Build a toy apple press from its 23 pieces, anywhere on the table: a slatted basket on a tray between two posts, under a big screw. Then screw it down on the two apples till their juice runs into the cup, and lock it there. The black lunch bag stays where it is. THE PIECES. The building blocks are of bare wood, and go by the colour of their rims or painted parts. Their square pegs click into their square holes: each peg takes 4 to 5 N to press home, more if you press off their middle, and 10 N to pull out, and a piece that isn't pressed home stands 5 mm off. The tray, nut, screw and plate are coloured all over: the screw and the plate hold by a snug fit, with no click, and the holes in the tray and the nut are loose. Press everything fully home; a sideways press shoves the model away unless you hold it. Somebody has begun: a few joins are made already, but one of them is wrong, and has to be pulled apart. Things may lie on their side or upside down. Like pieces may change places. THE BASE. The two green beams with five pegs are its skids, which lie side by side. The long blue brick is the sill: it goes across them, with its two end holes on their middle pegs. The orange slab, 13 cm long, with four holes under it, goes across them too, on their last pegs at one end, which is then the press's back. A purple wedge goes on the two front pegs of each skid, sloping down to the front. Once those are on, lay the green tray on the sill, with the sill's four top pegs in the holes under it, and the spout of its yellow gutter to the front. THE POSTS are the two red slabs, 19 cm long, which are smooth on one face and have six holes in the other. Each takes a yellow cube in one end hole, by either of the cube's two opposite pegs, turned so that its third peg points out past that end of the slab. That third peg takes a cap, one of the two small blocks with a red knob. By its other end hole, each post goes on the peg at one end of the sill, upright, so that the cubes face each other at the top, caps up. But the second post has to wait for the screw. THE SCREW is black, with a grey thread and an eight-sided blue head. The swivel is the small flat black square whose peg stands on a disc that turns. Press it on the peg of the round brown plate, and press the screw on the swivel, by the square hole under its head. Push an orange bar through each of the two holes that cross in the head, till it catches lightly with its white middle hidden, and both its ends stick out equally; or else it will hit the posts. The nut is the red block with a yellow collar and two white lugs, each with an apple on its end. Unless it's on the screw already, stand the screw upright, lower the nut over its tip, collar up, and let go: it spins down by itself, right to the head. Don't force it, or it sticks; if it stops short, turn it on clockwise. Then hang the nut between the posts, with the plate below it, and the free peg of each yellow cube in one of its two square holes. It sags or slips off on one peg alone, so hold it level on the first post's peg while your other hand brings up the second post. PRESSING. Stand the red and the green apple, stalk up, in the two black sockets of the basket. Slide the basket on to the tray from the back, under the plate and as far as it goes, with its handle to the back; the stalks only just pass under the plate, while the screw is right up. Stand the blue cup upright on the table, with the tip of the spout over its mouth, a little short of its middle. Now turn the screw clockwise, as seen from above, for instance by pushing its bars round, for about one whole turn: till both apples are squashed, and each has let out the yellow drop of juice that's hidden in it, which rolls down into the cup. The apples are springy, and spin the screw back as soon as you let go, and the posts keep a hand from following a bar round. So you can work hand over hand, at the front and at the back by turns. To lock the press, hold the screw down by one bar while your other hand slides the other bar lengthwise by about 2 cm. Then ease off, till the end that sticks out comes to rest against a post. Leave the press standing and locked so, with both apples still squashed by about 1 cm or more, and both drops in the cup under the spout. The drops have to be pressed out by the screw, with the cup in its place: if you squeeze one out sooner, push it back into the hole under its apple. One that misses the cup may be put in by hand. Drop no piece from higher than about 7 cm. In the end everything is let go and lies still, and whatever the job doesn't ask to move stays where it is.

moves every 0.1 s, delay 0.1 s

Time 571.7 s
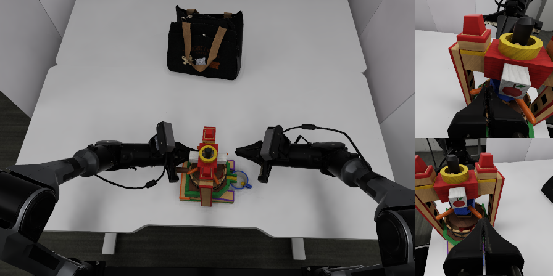C564 R521670325413542524526499596000 L497674326590540518519500402000

R501502506 L500498508
R500502506 L500499508
R500502506 L499499508
R501502505 L499498508
R500502505 L500498508
R500501505 L500499508
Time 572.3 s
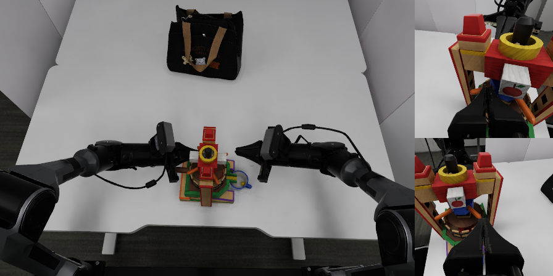C564 R521670326413542525527499596000 L497675326590540518519500402000

R500501504 L499499508
R500501504 L499498508
R501501504 L500498508
R501501504 L500498508
R500502504 L499499508
R500501503 L499498508
R500501504 L499498508
R500501504 L500498508
R501501504 L500499508
R501501504 L499499508
R500502504 L499498508
R500501503 L500498508
R500501503 L499499508
R500502504 L499498508
R501501504 L499498508
R491505507 L500499508
R482508511 L500499508
R478510512 L500498508
R480510511 L499498508
R484509509 L499499508
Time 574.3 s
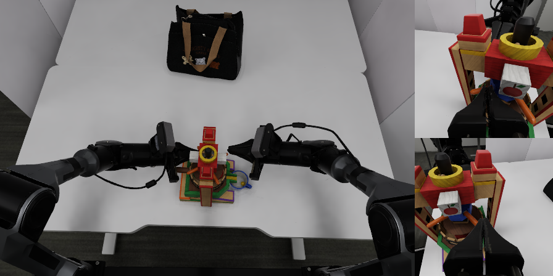C564 R515672328413542525527499596000 L497675326590540518519500402000

R488508508 L500499508
R494505504 L499498508
R499504501 L499498508
R502503496499500500500 L500498508
